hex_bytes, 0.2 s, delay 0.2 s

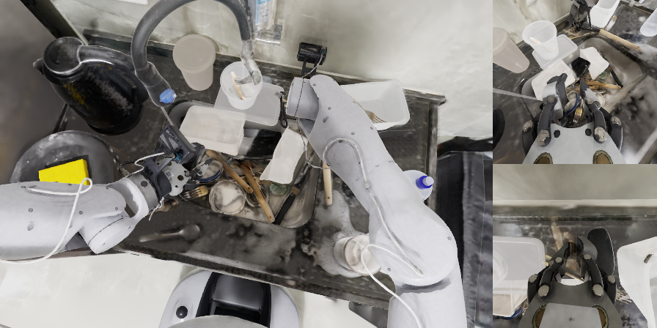R 165 733 405, 12 84 53, 98 -1 -20, 12. L -93 625 188, 65 47 60, 66 4 -75, 20. Camera 859, 0 96 26, 100 0 0

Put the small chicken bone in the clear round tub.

8277EF75C81B8337D2FFF800800800800800800D47
